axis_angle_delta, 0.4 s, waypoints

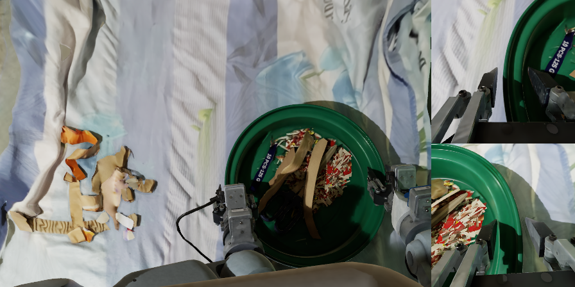R 345 -382 44, 71 0 -71, 0 -100 0, 41. L 346 -50 43, 71 0 -71, 1 -100 1, 41. Camera 103 12 1201, 29 -4 -96, -12 -99 0

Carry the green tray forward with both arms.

right position: 0.0 0.2 0.0; rotation: -0.69 0.50 -0.53 0.2; gripper: 0.0
left position: 0.0 -0.1 0.0; rotation: -0.71 0.61 -0.35 0.1; gripper: 0.0
